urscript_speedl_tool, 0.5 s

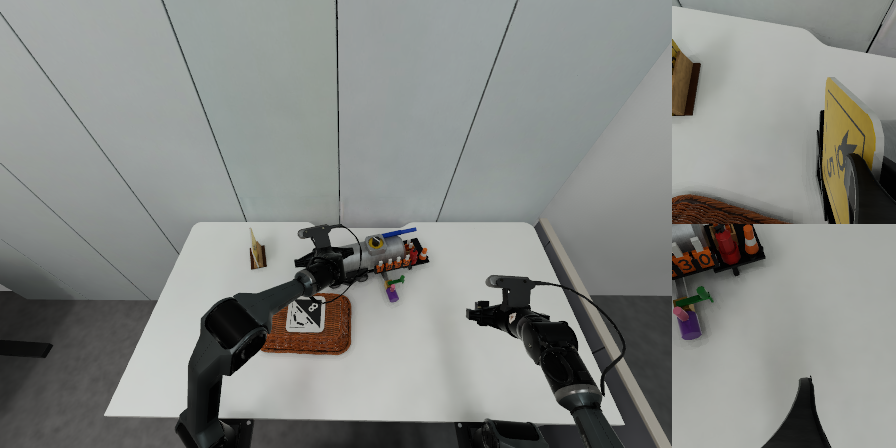R 358 699 309, 5 78 62, 100 0 -8, 60. L -59 765 516, -18 72 67, 97 1 25, 4. Camera 955, -1 77 63, 100 2 0

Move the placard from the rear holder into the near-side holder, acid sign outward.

speedl(in_tool([0.000, 0.000, 0.000, 0.00, 0.00, 0.00]), a=5) # right
rq_move(103) # right
speedl(in_tool([0.002, 0.000, 0.000, 0.00, 0.00, 0.00]), a=5) # left
rq_move(255) # left
